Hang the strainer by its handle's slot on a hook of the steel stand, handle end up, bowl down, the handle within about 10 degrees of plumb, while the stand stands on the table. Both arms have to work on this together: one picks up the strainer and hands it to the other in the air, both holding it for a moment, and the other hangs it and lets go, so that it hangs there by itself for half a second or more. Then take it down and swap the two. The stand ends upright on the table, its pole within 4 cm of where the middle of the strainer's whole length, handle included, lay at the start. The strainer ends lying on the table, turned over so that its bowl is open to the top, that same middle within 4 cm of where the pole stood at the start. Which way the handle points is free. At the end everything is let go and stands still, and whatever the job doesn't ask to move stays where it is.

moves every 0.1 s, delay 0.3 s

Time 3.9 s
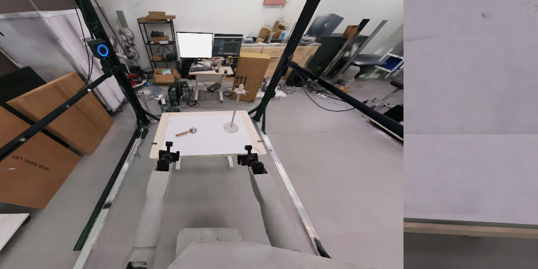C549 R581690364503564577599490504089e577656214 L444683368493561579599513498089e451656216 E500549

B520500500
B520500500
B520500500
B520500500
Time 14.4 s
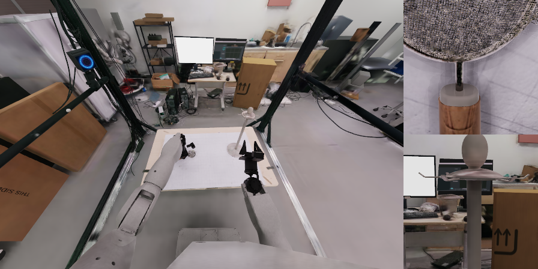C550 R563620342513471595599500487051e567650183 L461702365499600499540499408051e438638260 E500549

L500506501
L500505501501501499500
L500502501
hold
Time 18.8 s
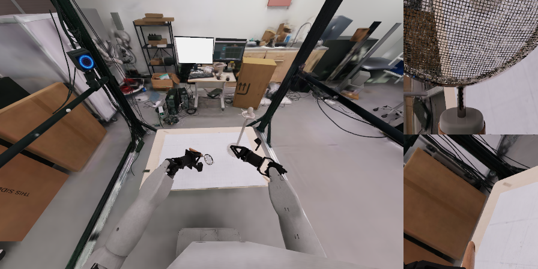C550 R539630339427513567548580537051e587650198 L498655341571541557485588455022e415644211 E500549

R498503502492489507500 L515483487514512495490
R493501501492489509500e524493519 L515484487514512495490
R490500500492489510500e530490519 L515484487513512495490
R493504499492489507500 L515485488513511496490
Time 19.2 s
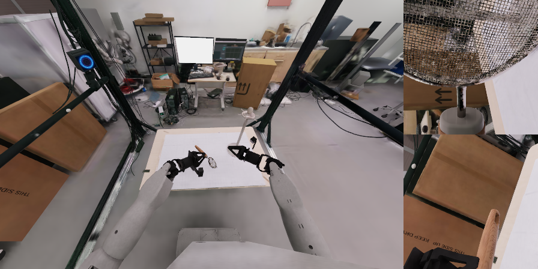C550 R536632339416510553532589533051e595649204 L505647336583523551487597477022e413643210 E500549

R503501504496495503500 L509489494508506498490
R499499502496495504500e529488515 L508490495507506498490e488492511
R493499498495492506500e533485516 L510487493509508496490e485491514
R497502499495492505500e534484518 L507488494510508498490
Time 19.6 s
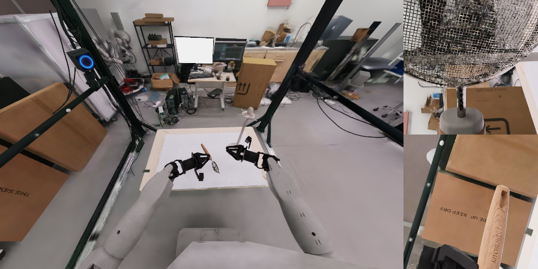C550 R533633339409506542518595527051e603646211 L510643331590511542490599495022e411642212 E500549

R508500506498497501500 L501491501506503499490
R503496504498498502500 L503493499504503499490
R497497500497496504500e522487512 L506493496504504498490e488491512
R495499498497496504500e527483514 L506493496505504499490e485489514
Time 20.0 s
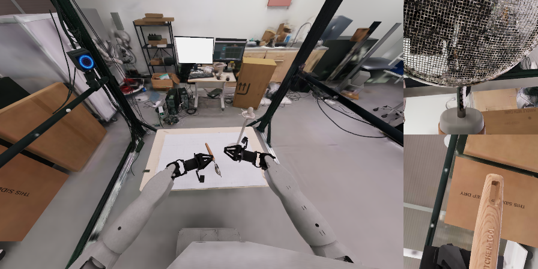C550 R531634338406502533510597522051e611643215 L513640328594503534494600506022e408640216 E500549

R501501501498496502500e529482514 L502493498505503500490
R508497506499498501500 L499490502505502499490
R503496505499498502500 L503492499505503499490e492493512
R498498501498498503500e518486512 L504494498504503499490e490491512
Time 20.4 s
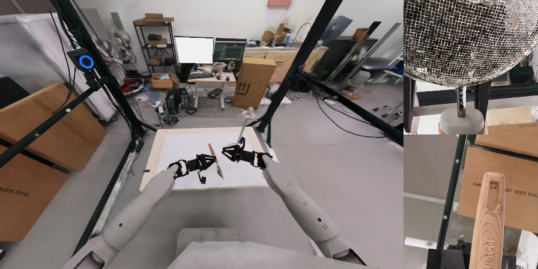C550 R529634337404498528504598518051e617639220 L516637326596498529498599512022e405638219 E500549

R497499498499498502500e518486510 L501496500
R503501500 L498496503
R509494507 L499497502
R503495503 L500497501
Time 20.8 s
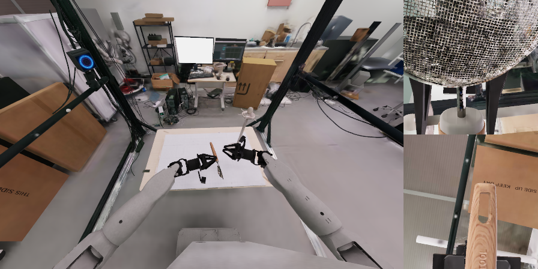C550 R526635335403496524499599516051e621636223 L518636325597496525500599516022e403637222 E500549

L500498501
R498501498 L500498501
hold
hold
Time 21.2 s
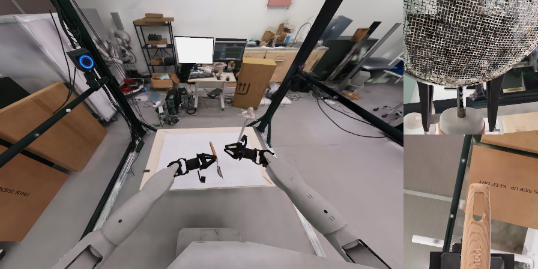C550 R529633338403496526501598518051e624634224 L518636325597496525500599516022e403636222 E500549

hold
R488500497498500500500
R477500495497501500500
R481499495e509491508
R481496496498500501500e514487512
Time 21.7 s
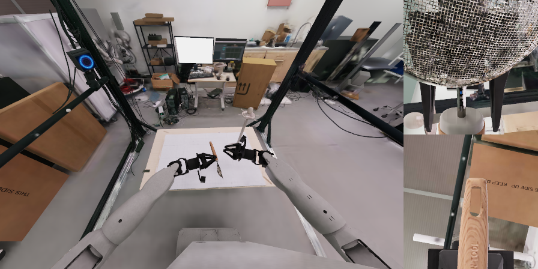C550 R529634338404497526501599516051e624634224 L518636325597496525500599516022e403636222 E500549

R488498500
R493492507
R491496502500500500500e507492510
R489498500e508491512
